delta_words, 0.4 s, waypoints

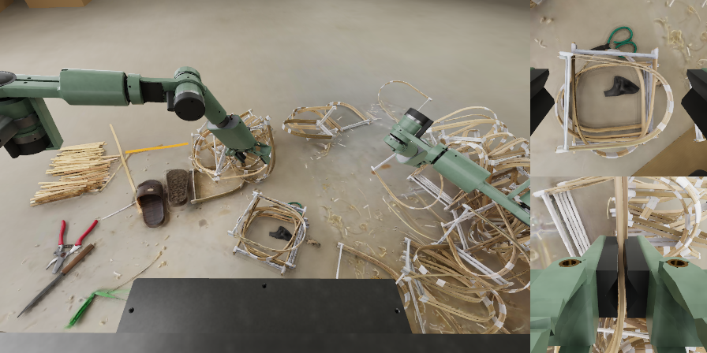R 594 639 642, 74 56 37, 60 -80 1, 4. L -28 560 556, 40 90 19, 87 -31 -37, 74. Base. Camera 899, 0 75 66, 100 0 0

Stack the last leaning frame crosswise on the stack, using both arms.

R left 124 up 8 near 50 tipnear 1 cw 9 tipleft 10 close 4 L tipaway 0 open 1 B500500500
